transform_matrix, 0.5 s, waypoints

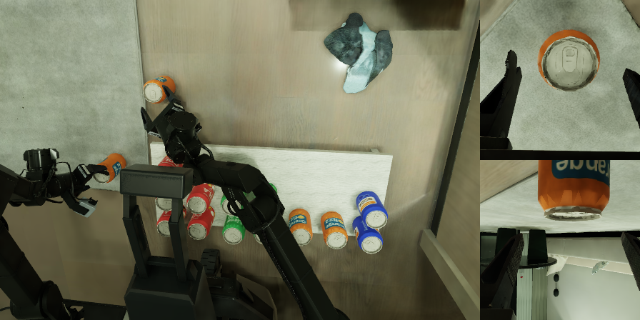R 407 138 143, 52 57 -64, -74 68 0, 87. L 165 336 145, -24 -25 -94, -73 68 1, 87. Camera 603 -185 1014, -37 10 -92, 3 -99 -11
right matrix: -0.433 -0.736 0.521 0.407 -0.470 0.677 0.566 0.138 -0.769 0.000 -0.639 0.143; gripper: 0.087
left matrix: -0.641 -0.729 -0.241 0.165 -0.686 0.685 -0.246 0.336 0.344 0.008 -0.939 0.145; gripper: 0.087

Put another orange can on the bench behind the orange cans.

right matrix: -0.433 -0.734 0.523 0.417 -0.468 0.679 0.566 0.149 -0.770 0.000 -0.638 0.087; gripper: 0.088
left matrix: -0.641 -0.729 -0.242 0.165 -0.686 0.685 -0.245 0.336 0.344 0.009 -0.939 0.145; gripper: 0.088
